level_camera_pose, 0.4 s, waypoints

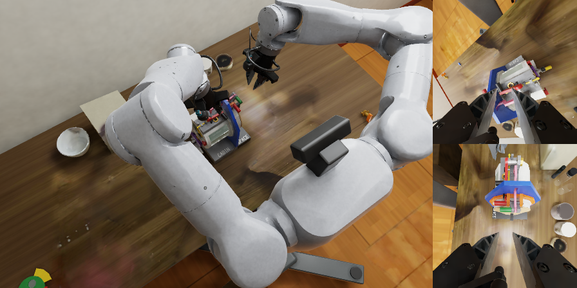R 115 878 613, -22 96 -16, -59 0 81, 23. L -5 881 512, 33 94 4, -94 33 -6, 27. Camera 1134, 0 91 42, 100 0 0
R529719403478596484441500581023 L499720378533594504406533494027

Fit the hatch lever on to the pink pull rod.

R529720403478596484441500581024 L496720377547588502436536432028
